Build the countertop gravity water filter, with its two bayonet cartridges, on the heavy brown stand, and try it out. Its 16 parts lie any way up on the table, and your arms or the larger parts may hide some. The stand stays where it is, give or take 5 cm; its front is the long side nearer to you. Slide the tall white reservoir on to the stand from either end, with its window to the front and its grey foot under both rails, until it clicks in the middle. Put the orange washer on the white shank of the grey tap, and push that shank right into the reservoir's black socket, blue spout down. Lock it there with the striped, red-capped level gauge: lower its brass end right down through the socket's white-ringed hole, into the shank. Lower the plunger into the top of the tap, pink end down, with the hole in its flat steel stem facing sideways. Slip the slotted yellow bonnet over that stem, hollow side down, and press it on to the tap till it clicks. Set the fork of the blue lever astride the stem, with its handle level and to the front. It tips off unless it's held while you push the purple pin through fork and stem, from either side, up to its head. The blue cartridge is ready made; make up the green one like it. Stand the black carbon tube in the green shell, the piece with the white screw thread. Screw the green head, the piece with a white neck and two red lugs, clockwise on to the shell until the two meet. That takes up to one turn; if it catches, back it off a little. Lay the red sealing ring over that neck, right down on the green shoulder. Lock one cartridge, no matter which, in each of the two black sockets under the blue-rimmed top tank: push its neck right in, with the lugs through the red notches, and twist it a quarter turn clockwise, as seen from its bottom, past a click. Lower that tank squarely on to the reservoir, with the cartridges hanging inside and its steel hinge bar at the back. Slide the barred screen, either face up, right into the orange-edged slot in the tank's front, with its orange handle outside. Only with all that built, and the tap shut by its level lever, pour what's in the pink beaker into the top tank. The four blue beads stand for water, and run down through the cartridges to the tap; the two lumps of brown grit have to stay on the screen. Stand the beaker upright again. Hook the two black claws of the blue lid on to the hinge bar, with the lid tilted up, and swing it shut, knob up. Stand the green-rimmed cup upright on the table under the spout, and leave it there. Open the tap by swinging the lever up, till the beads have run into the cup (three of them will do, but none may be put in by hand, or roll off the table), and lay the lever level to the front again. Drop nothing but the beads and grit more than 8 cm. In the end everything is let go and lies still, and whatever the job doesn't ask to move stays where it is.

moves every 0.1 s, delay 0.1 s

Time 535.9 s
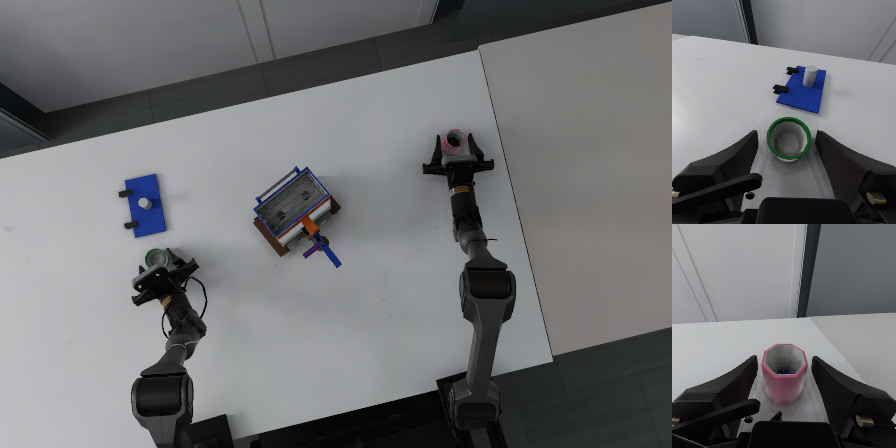C581 R571862362495524597600499506071 L394866289452551572583501555074

R497502501
R497502500
R498502499
R497502499
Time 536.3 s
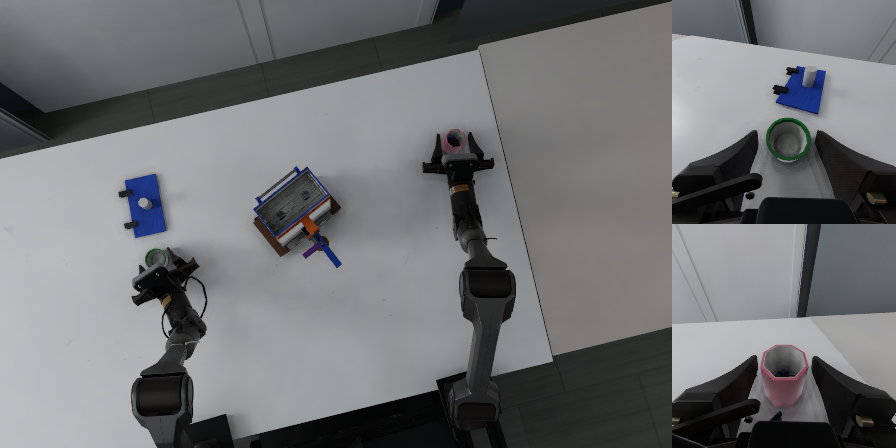C581 R571862362495524597600499506071 L394866289452551572583500555074

R498502499
R498502500
R497502500
R497502499
R497502499
R498502499
R498502499
R498502499
R497502499499500502495 L500500500500500500495
R498502499499500502495 L500500500500500500495
R498502499499500501490 L500500500500500500490
R498502499499500501490 L500500500500500500490
R498502499499500501490 L500500500500500500490
